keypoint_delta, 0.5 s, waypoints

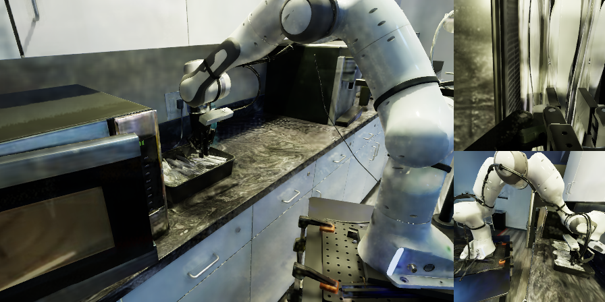R -96 444 983, 5 100 -3, -68 2 -73, 21. Camera 509, 0 40 92, 100 1 0

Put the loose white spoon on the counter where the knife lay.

R520461474460501526454497520
